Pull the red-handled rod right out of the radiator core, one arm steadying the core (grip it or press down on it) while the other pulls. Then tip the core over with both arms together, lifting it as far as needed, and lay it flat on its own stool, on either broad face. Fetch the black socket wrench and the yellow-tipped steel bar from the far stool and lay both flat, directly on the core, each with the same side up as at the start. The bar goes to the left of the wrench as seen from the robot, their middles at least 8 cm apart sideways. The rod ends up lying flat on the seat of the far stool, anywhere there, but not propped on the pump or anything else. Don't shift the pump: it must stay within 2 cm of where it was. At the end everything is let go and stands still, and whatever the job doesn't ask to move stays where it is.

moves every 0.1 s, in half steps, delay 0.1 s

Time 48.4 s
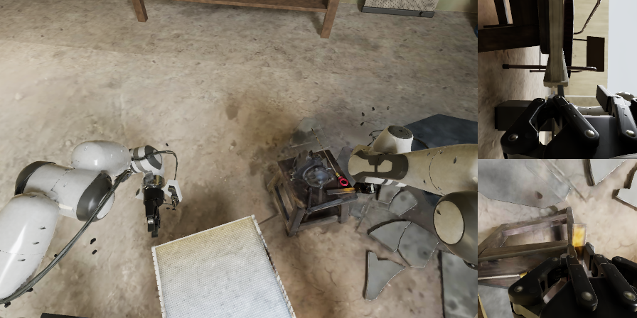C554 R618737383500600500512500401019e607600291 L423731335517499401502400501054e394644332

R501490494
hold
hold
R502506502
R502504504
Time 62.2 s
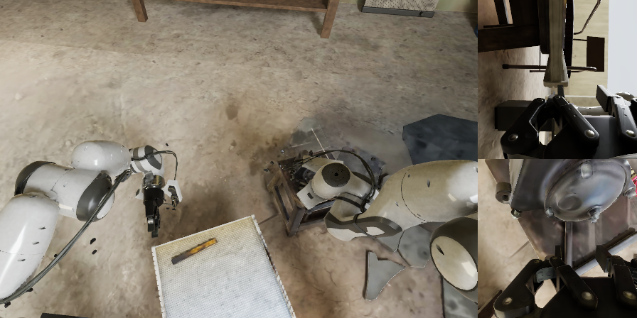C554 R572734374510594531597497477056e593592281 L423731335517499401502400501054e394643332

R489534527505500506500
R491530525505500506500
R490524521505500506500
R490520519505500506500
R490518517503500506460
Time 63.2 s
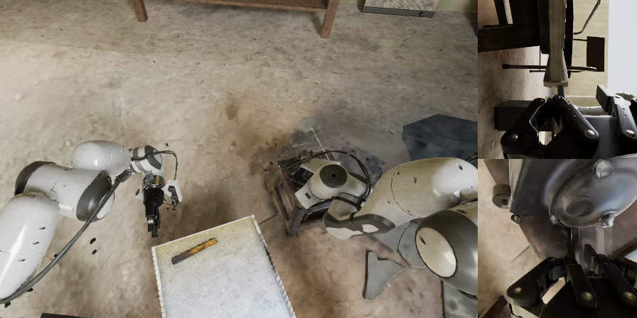C554 R570739377508594533597500477014e592595285 L423731335517499401502400501054e394643332

R502502504500500500487
R502496500500500500489
R502496500500500500489
R502496500500500500489
R502496500
R502496500
R502496500
R502496500
R502496500
R502496500
R502496500
R502496500
R502496500
R502496500
R502496498
R500496498
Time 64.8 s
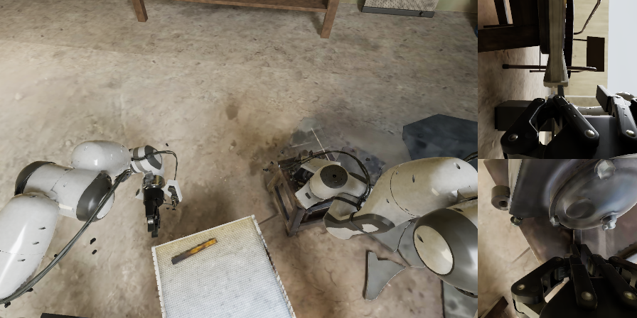C554 R571739378508594533597500477012e592596286 L424731335517499401502400501054e394643332

R498496498
R498496498
R498496498
R498496498
R498496498
R498496498
R500496498
R500496498
R502496498
hold
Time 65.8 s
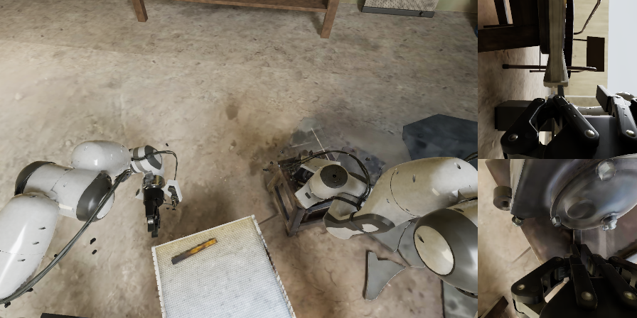C554 R570738378508594533597500477012e592596286 L424731335517499401502400501054e394643332

R502500496
R502500496
R502502496
R502502496
R502502496
R502502496
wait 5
R492496485
R485492469
R477488454
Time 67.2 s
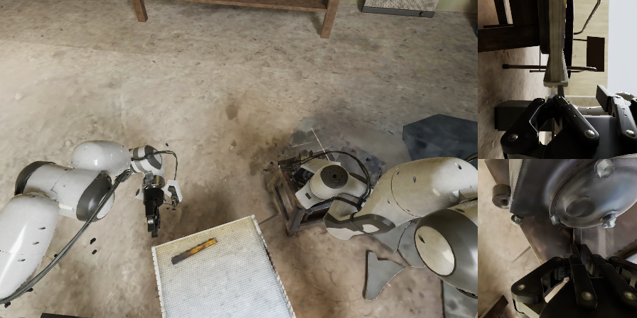C554 R570738376508594533597500477012e592595284 L424731335517499401502400501054e394643332

R468482447
R460464444
R456448442504498500490
R445428438504496498490
R434416431
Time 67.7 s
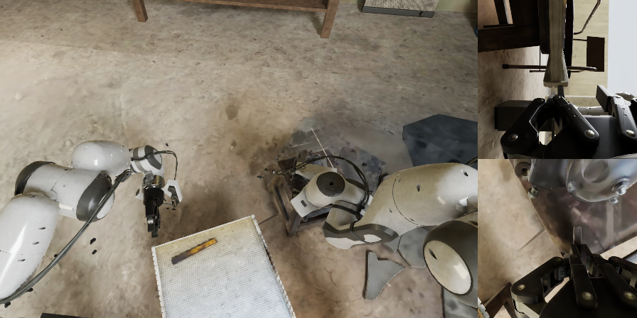C554 R563734368506594533598502479012e591591279 L424731335517499401502400501054e394643332

R414422417502496496490
R397432407502496498490
R382454398
R374472393500498498490
R368482396500498498490
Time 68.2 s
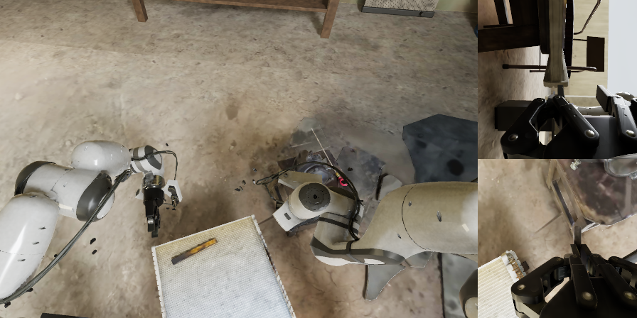C554 R541722350504594533599501485012e589583265 L424731335517499401502400501054e394643332

R364486398500498500490
R363486402502498500490
R363486406502498500490
R361484408502498500490
R356482415502498500490
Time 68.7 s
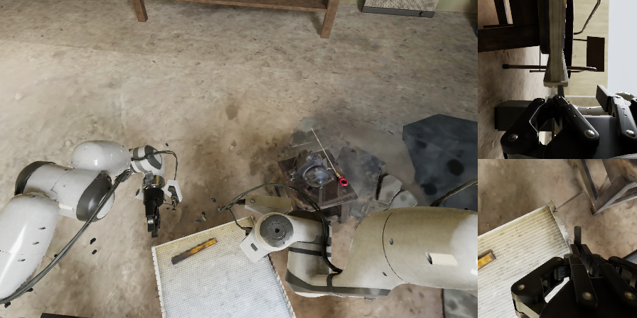C554 R516721328502595532600501491012e583582258 L424731335517499401502400501054e394643332

R350482418504498502490
R346486420502498502490
R357502427
R366518436500500500490
R402550464
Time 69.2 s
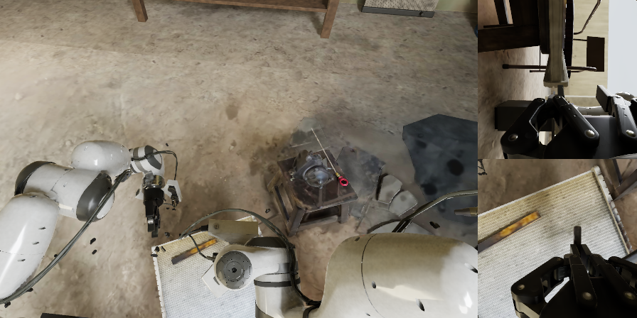C554 R492717309500594534600502496012e577583255 L424731335517499401502400501054e394643332

R430578487
R455586509
R468584520
R468568522
R466554520504502504490
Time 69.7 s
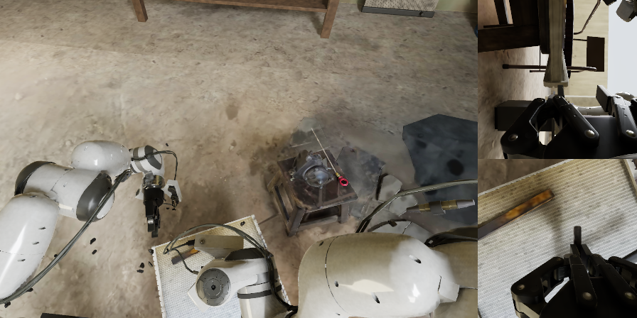C554 R488727306502595532600499495012e570588259 L424731335517499401502400501054e394643332

R464540516505500506490
R465532514505500506490
R467528514503500508490
R467526514503502506490
R469522513503502506490
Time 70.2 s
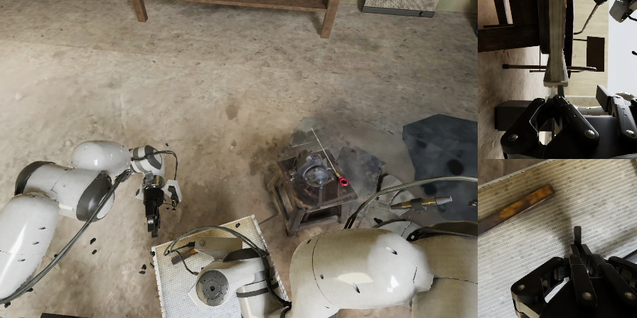C554 R487733306503595532600499495012e566591262 L424731335517499401502400501054e394643332

R469518513505502506490
R469516511505500506531
R471514511505500506531
R471514511503500506530
R477516509502500504520
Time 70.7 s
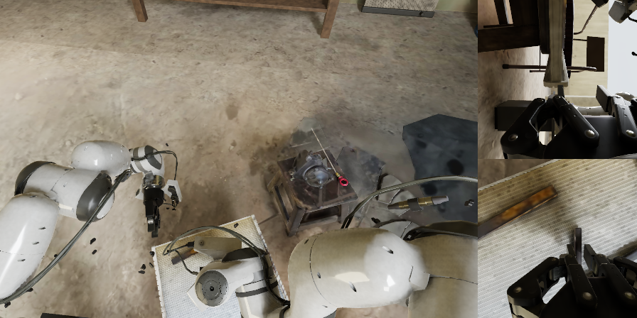C554 R486733307502594533600500495027e566591263 L424731335517499401502400501054e394643332

R485518506500500502511
R492516503
R496508500
hold
R502496500
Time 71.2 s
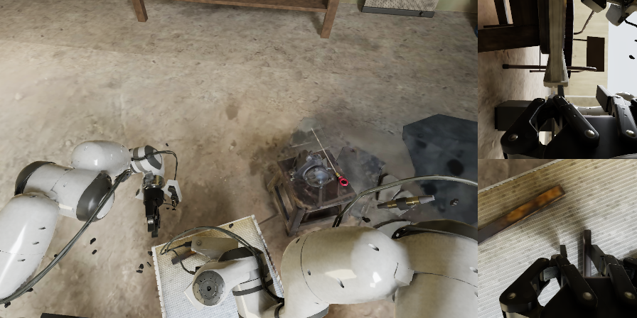C554 R483736308501594533600501494042e563593264 L424731335517499401502400501054e394643332

R502494498
R502494498
R502494498
R502494498
R502494498
R502494498
R502494498
R502494498
R502494500
R504496498
R504498498
R504500498
R506500497
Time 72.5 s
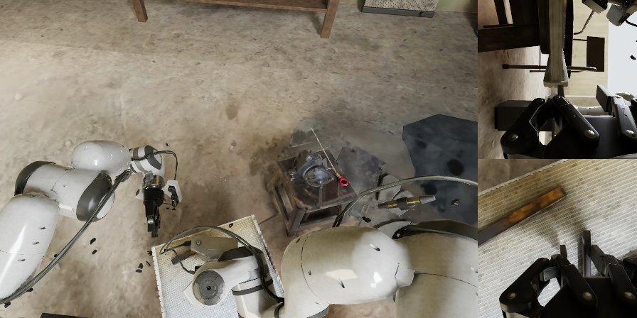C554 R483735308500594534600502495042e563593264 L424731335517499401502400501054e394643332

R506500497
R506500497
R506502499
R504502500
R504502502
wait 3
R502478502
R502456502
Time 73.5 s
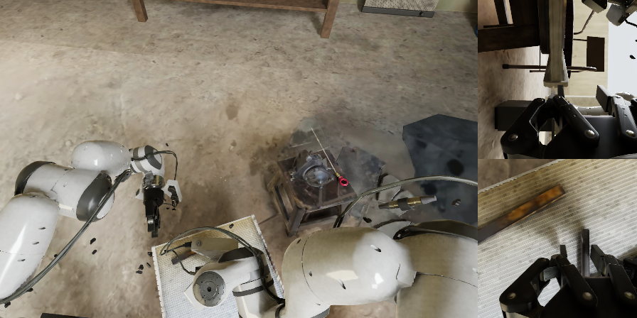C554 R483735308500594534600502495042e565592263 L424731335517499401502400501054e394643332

R502416502
R506384499
R510372497
R513374495
R515402492
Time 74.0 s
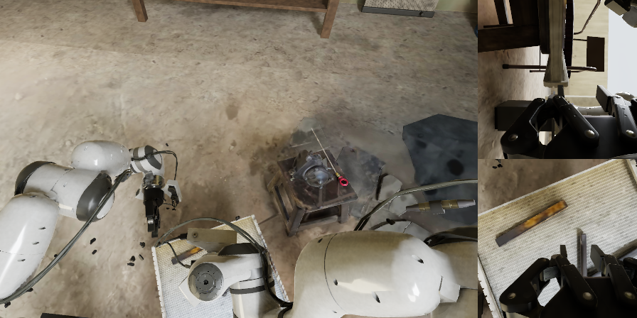C554 R481716309499594534600503494042e571587258 L424731335517499401502400501054e394643332

R517428492
R515462492
R511486493
R509500493496500496500
R505504493496500496500
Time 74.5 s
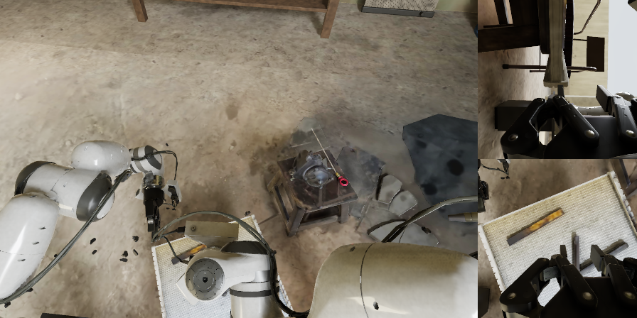C554 R483707308499593536600503495042e577582252 L424731335517499401502400501054e394643332

R504502496496500496500
R502500496
hold
hold
hold
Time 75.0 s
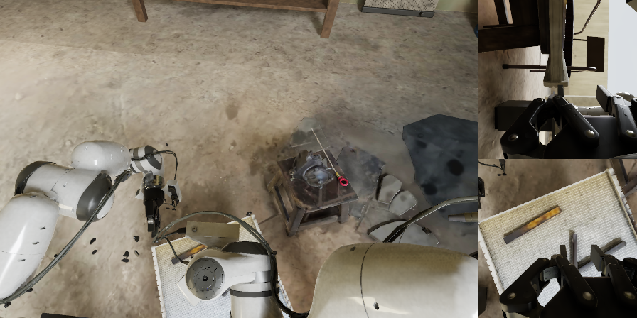C554 R484708307500594534600502495042e577582252 L424731335517499401502400501054e394643332

R496498502
R496498502
R496498502
R496498502
hold
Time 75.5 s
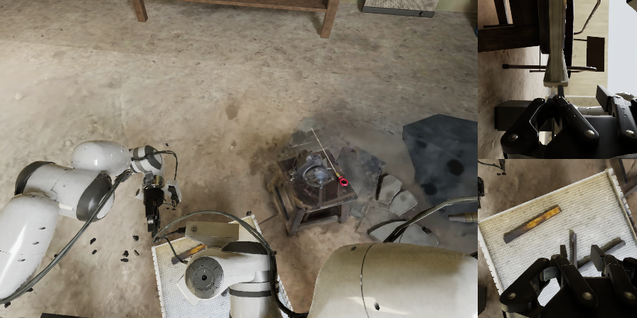C554 R484707308501594534600501495042e577582252 L424731335517499401502400501054e394643332

hold
hold
hold
hold
hold
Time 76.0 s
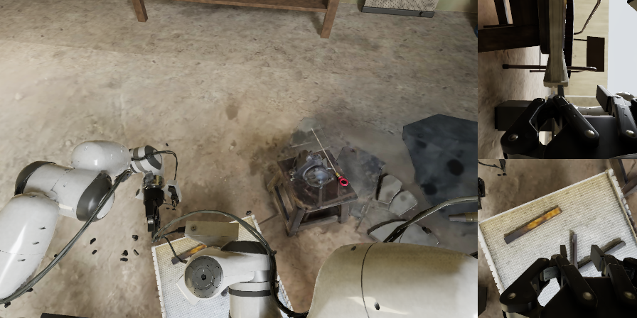C554 R483707308501594534600501495042e577582252 L424731335517499401502400501054e394643332

hold
hold
hold
hold
hold
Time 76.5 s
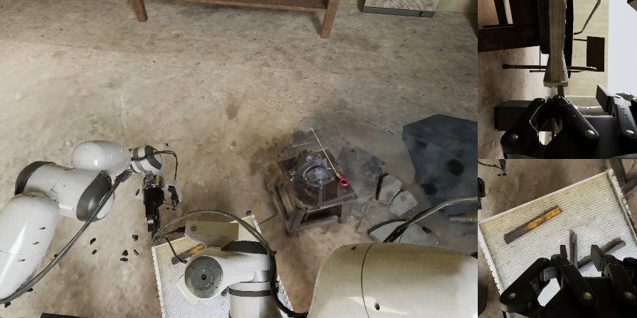C554 R483707308501594534600501495042e577582252 L424731335517499401502400501054e394643332

hold
hold
hold
hold
hold
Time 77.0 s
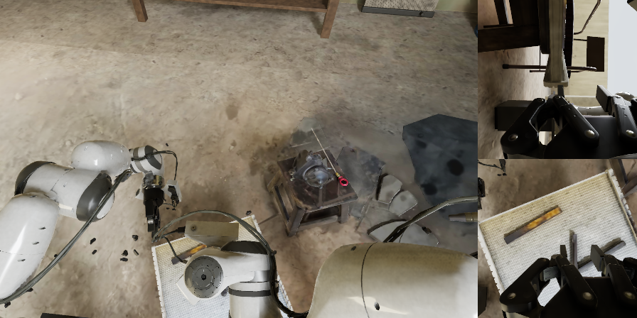C554 R483707308501594534600501495042e577582252 L424731335517499401502400501054e394643332

done
